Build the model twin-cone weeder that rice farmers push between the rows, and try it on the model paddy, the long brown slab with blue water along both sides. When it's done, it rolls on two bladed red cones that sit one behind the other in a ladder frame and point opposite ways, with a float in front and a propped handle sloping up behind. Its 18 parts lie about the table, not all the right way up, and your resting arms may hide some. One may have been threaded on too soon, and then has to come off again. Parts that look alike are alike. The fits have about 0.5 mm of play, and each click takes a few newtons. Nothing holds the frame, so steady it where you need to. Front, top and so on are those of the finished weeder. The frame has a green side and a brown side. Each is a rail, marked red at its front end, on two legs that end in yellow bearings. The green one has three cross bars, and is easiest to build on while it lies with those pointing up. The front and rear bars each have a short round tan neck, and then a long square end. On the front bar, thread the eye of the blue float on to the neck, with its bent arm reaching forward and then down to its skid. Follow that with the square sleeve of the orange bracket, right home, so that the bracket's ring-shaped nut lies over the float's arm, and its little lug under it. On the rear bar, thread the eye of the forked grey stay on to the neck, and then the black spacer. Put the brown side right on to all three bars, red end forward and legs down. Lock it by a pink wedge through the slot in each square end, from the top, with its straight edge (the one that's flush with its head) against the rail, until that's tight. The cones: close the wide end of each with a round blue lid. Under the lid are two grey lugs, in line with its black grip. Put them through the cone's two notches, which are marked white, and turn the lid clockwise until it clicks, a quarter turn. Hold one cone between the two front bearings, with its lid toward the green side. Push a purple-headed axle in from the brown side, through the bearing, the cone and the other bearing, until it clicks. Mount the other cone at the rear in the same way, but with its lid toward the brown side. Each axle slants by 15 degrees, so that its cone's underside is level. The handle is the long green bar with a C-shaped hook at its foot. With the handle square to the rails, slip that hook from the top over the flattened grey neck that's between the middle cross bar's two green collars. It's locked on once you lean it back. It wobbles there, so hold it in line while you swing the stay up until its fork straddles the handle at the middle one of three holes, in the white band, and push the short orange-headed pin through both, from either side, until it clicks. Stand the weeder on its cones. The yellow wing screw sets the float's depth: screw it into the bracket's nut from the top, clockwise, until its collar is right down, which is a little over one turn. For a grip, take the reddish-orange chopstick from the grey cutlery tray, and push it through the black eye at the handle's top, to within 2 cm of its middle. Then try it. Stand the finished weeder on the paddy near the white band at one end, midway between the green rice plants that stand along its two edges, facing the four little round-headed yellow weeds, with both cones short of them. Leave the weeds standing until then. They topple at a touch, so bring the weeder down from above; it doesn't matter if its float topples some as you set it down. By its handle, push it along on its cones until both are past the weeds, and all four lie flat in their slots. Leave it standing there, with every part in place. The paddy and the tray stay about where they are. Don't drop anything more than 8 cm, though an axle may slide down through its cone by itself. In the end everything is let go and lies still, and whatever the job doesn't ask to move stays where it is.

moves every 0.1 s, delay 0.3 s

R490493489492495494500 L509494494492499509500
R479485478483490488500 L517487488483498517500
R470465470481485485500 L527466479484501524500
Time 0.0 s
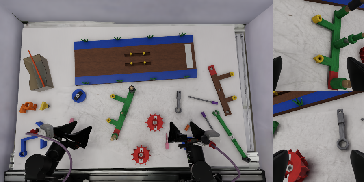C583 R551676241491530595596528500086 L449679240540531586581443483087

R469451467483484485500 L526449475489502528500
R481452460484485484500 L515447466494501531500
R491458455484486482500 L506449459497502533500
R499460453486487481500 L496448459501503532500
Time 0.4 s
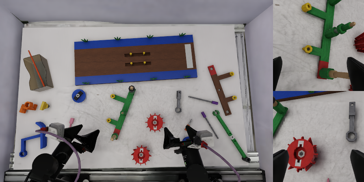C583 R540665235479542588597520513086 L461669236542546578586453481087

R504460454489488482500 L489448461505503529500
R506465463493491486500 L487456470507503522500
R507469473497493491500 L490461476508504515500
R509483486498498493500 L488477489505500510500
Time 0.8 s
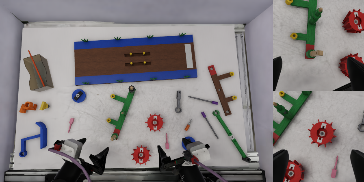C583 R533648223469554578595511531086 L470649223539555574592475470087

R510492494499501495500 L488487497504498507500
R508497499500503496500 L490494502502497505500
R506497500501503498500 L493495502502497503500
R504494501502503499500 L496493502502498501500
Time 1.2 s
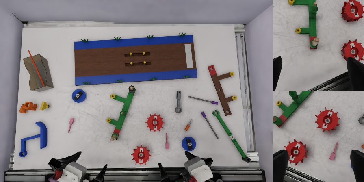C583 R533641216466559574592506538086 L470641216538555574592486463087

R504493502502503500500 L496492502503498500500
R503493502502503500500 L498491502
R502495502 L499493501
R501498501 L499496501
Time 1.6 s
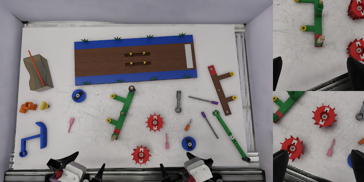C583 R534642215468560573593504537086 L468641216535557575593489465087

hold
hold
hold
hold
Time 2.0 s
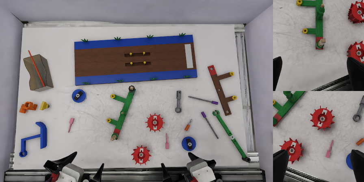C583 R535641216470559575594504535086 L468640217534555576593489466087

R505486520505503501500 L495487520504497500500
R512472540510506501500 L490473540509493499500
R518465549512509502500 L484465548511490498500
R518464547512508502500 L486463546511492497500
R515469539511504501500 L489467539511495498500
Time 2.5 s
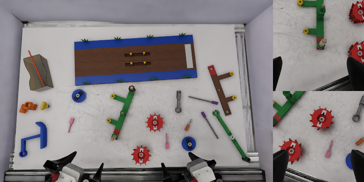C583 R536640218471558576594503533086 L466639219532554578594491468087

R508477528509501500500 L494474528508498498500
R512477527509502500500 L491475527509498498500
R515475526509502499500 L488474527509497498500
R521472530510504500500 L482472531510495498500
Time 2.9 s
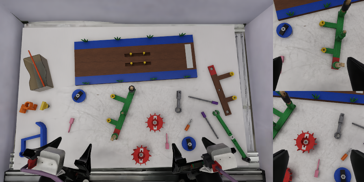C583 R545630233484549586598501518086 L457630233518547586598495482087

R517475525509503500500 L487472524509497497500
R513478521508502500500 L490474521509498498500
R510480517507501499500 L492478518508499498500
R512481517507501499500 L490479518507498499500
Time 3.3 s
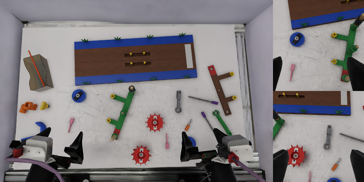C583 R552625240492544590600498509086 L450625241510543590600498490087

R512482516507501499500 L491480516507498498500
R509485513506500500500 L495481514506499498500
R506486511506499500500 L497484511506500498500
R504487510505499501500 L497485510505500498500
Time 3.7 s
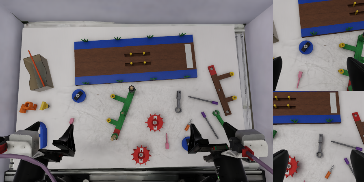C583 R556622244498540591600496504086 L446622245504539592600500495087

R504488509505499501500 L497486509505500497500
R504488509505499501500 L497486509505500497500
R504488509505499500500 L497487509505500497500
R504488508504499500500 L498487509505500497500
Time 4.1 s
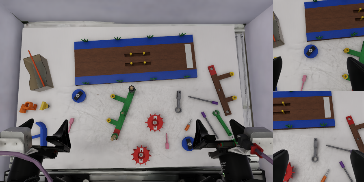C583 R559620246500539592600496502086 L443620247501538593600501498087

R501489507504499501500 L501488508505501497500
R499490506504498501500 L503488506505502497500
R498493505503497501500 L504489505504503497500
R498493504503497501500 L504490505504502497500
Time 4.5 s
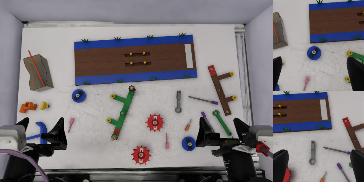C583 R561619247503537593600495499086 L441619248498537593600501501087

R498493504503497501500 L504490505504502497500
R498493504503497501500 L505490504504502497500
R498493504503498501500 L504491504503502498500
R498494503503498500500 L503493503503502498500
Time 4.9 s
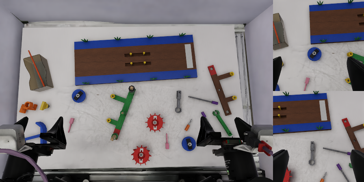C583 R561618247503537593600495499086 L441619248499536593600501501087

R498496502 L502496502
R499498501
L500502500
L500503499
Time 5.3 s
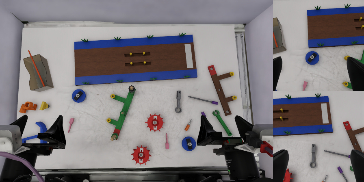C583 R560617248500535594600496501086 L441616249501533595600499500087

R501502499 L499503499
R501502499 L499503499
R501502499 L499503499
R501502499 L499503499
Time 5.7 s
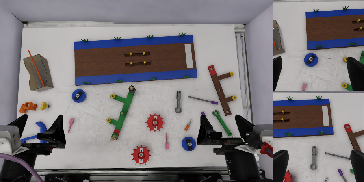C583 R560616249500534594600496502086 L442615249502532595600498499087

R501502499 L499503499
R501502499 L499503499
R501502499 L499503499
R501502499 L500503499
R501502499 L500504499
R501502499 L500503500
R501502499 L500503500
R501502499
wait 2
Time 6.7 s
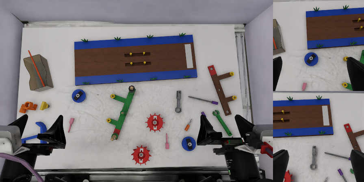C583 R560616249500534594600496502086 L442616249501532595600498499087

hold
R519510486491498497500 L481511488492502504500
R538520473484496495500 L461521476484505508500
R552523457480497495500 L445524461480504508500
R550518444480495498500 L444520448480504506500
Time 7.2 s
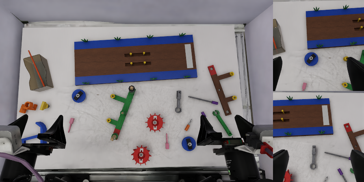C583 R561617248500535594600496501086 L441616249502533594600499499087

R534510439484494502500 L460510441484505501500
R523506440487495504500 L472506440487504498500
R511504451491496505500 L484502450492502497500
R505501461495498504500 L490499460495500496500
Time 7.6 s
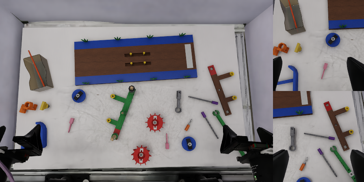C583 R584623237511550586599491492086 L418623238491549587600505507087

R497500478497496503500 L499499476497502497500
R492499489498494502500 L505496486499504498500
R489497497499493502500 L509497496499506498500
R491496500500494502500 L509497498499505498500
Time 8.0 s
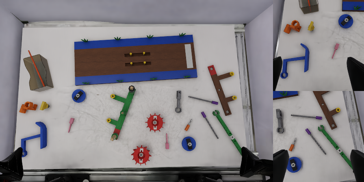C583 R592624223515556582599493486086 L411623224487553584599503514087

R492496501500495501500 L507496499500504499500
R493496502500495501500 L505495499
R495496502500496501500 L504496500
R497498502 L503498500
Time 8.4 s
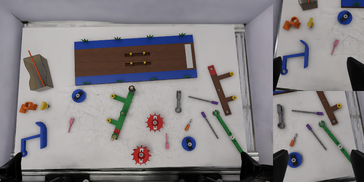C583 R590624222512557581599494489086 L412623223490554583599502511087

R498500501
hold
hold
hold
